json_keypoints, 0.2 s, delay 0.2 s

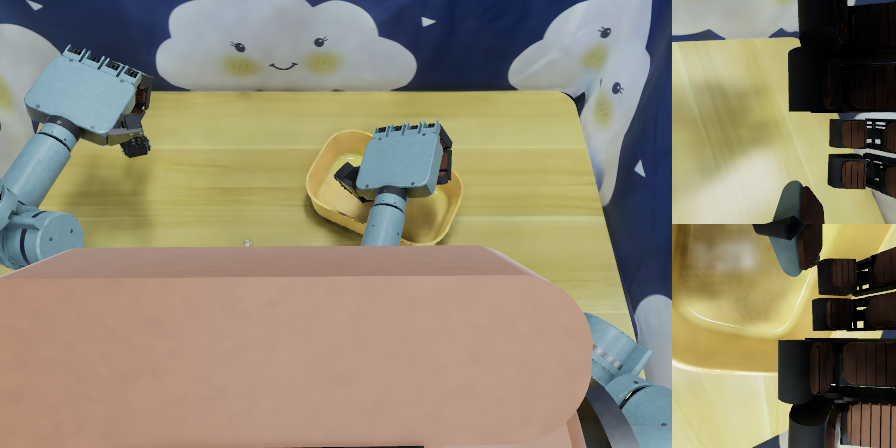R 473 -136 81, -3 -33 -94, -79 58 -18, 8, tips -69 -81 99, -69 -100 105, -45 -105 99, -14 -81 62, 5 -92 52. L 508 274 167, 2 15 -99, 100 9 4, 21, tips -72 82 101, -70 109 105, -48 122 106, -12 82 60, 8 91 52. Camera 8 -14 846, 44 -2 -90, -1 -100 1
{"right": {"points": [476.0, -96.3, 194.1, 483.8, -144.3, 83.6, 461.8, -128.3, 78.5], "thumb": [-69.2, -81.2, 99.1], "index": [-69.2, -99.9, 104.5], "middle": [-44.9, -104.9, 99.3], "ring": [-14.1, -81.5, 61.7], "little": [5.4, -91.8, 52.0]}, "left": {"points": [505.2, 255.2, 285.6, 528.0, 275.6, 167.8, 487.4, 271.8, 166.3], "thumb": [-72.1, 82.0, 100.6], "index": [-70.0, 109.4, 105.5], "middle": [-48.1, 122.3, 106.0], "ring": [-12.1, 81.8, 59.6], "little": [8.3, 91.3, 51.9]}}

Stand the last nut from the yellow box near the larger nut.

{"right": {"points": [475.8, -73.5, 201.7, 484.3, -119.1, 90.2, 462.2, -105.0, 85.9], "thumb": [-69.7, -80.7, 99.8], "middle": [-45.0, -105.0, 99.4], "ring": [-14.1, -81.4, 61.6], "little": [5.4, -91.8, 51.9]}, "left": {"points": [505.2, 255.3, 285.5, 528.4, 275.7, 167.7, 487.2, 271.8, 166.2], "thumb": [-72.3, 82.3, 100.3], "index": [-69.8, 108.9, 105.1], "middle": [-48.1, 122.2, 106.0], "ring": [-12.1, 82.1, 60.2], "little": [8.3, 91.3, 52.1]}}
